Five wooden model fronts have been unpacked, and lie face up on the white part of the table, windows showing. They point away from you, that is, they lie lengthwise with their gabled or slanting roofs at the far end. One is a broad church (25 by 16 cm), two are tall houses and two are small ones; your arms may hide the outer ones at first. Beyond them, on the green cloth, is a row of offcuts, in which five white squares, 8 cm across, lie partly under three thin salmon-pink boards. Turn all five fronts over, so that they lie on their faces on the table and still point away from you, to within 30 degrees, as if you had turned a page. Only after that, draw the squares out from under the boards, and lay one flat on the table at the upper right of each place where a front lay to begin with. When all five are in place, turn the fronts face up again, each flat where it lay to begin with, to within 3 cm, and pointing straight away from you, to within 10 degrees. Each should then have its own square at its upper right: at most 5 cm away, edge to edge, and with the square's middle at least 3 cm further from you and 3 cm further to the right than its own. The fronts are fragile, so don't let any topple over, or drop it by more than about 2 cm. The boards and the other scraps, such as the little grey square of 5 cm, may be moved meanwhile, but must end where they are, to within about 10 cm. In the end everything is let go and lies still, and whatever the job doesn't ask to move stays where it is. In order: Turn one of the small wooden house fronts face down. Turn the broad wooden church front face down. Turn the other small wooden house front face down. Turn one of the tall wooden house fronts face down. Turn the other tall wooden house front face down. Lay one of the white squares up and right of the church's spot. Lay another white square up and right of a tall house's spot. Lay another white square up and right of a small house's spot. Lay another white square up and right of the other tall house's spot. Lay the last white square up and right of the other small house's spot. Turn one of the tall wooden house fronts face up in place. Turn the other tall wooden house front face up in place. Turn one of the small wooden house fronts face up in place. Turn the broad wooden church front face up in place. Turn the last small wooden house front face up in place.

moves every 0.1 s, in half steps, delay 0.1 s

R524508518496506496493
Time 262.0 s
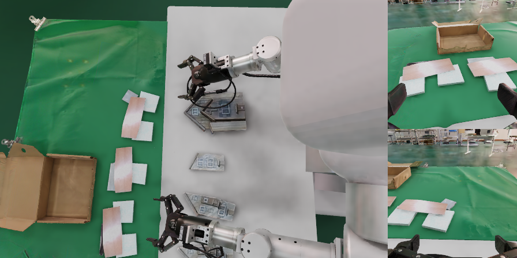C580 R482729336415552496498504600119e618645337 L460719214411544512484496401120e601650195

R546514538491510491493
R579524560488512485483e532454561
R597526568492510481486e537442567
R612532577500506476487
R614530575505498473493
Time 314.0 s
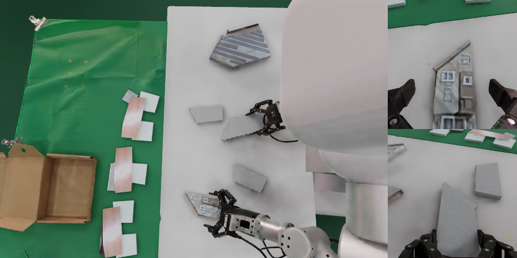C580 R559746298438577483474501596081e632625352 L512739219437576512481500402106e600628165

R496498500500500502506 L496498500
hold
hold
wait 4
R500484500
R500470500
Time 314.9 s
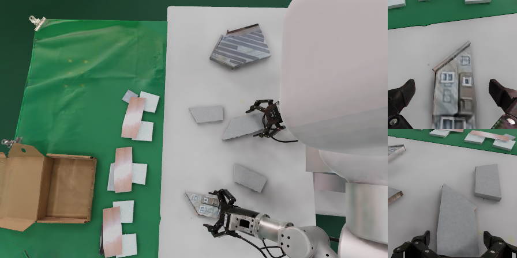C580 R558745298438576483474500596094e632625352 L512739219436576512481499402106e600629165

R502464502
R502466504
R502480504
R500494504
hold
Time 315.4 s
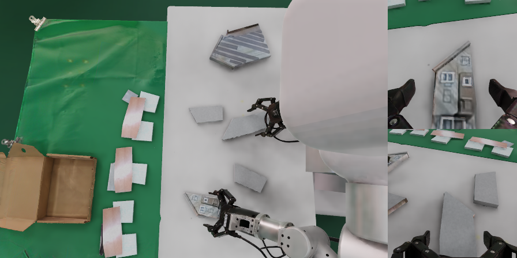C580 R558738297438576482474500596094e634620354 L512739219436576512481499402106e600629165

hold
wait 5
L500516500
L500532500
L502534498
L502530496
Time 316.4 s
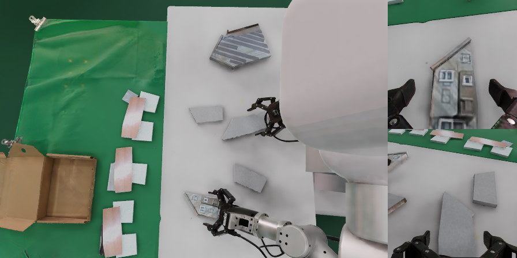C580 R558738298438576483474500597094e634620354 L512744219436576512481500402106e600631167

L500516498500498500460
L498504496500498500460
L498500496500500500460
L498500496500500500476
L498500496500500500485
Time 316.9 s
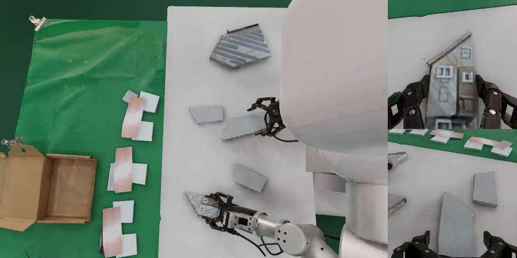C580 R558738298438576483474500597094e634620354 L512746219437576512481500402072e601632168

L498500496500500500485
L498500496500500500485
hold
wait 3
L497474510506498499490
L496448519510496501490
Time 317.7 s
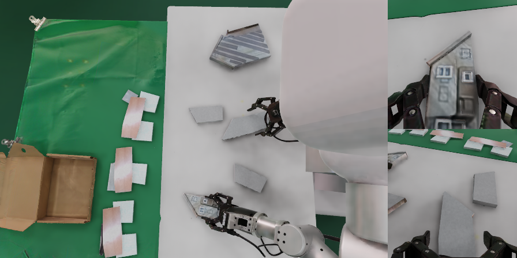C580 R558738298438576483474500597094e634620354 L512745219437577512482501402072e600632168

R487494495489506495500 L491438549528494499490
R473490493479512492500 L489446573546490493490
R451478491469516493500 L486454580549488491490
R440474488461520490500 L490462579551486489490
R431470489457520488507 L494466579553486487490
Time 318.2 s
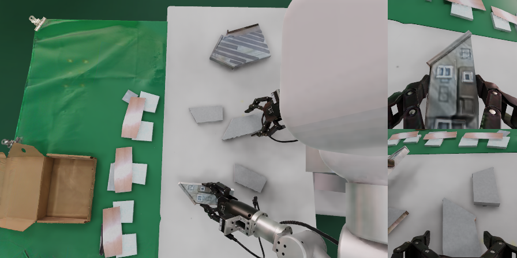C580 R553736296442577475485520597094e631619359 L510732234439572532493535407072e598627163

R430470487454520487507 L495472573553486485490
R433472491454520485508 L501474568551488483490
R439472490454518483505 L501470564551488483490
R443470496454518483500 L502466560551488483490
R448470499456520482500 L504466558550488481490
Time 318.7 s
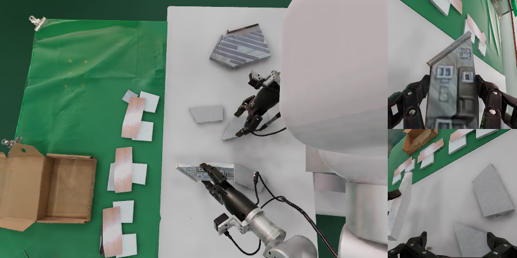C580 R539729291448570452510561579103e621619370 L510724254444559558512575435072e599629165

R456466500456520482500 L507464554550488479490
R461458494454518483500 L509460551552488481490
R465450490452520485500 L511460545548488481490
R470444483451520489500 L510464539544488481490
R480440480451520491500 L508468539539492484490
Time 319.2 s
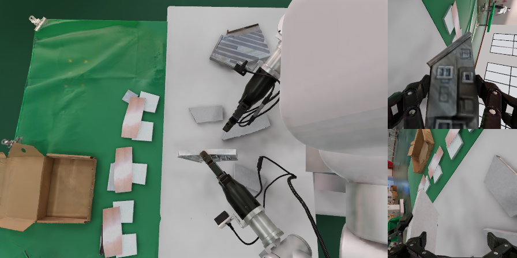C580 R530716287447550431535587536103e621622367 L512712268445536576535592482072e600634170

R482438482451520493500 L508474535533494487490
R479448474457518494500 L496486537521496492490e505526532
R474462466463516496500 L488498539512498495490e501530534
R465486455479508496500 L484496522
R461512450494502499500 L495498509
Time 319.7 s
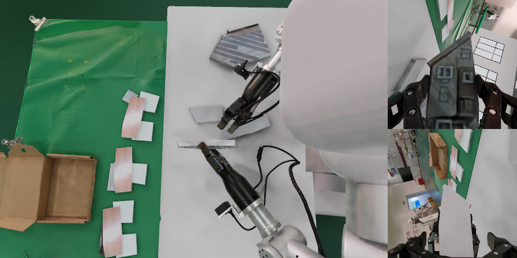C580 R525704280439528426541591501103e623628360 L511709275445527579542591498072e600639175

R463510457 L502500504
R475508468 L502500504
R488506485 L502500504
R497502492 L502498504
R500502496500500498460 L502498504
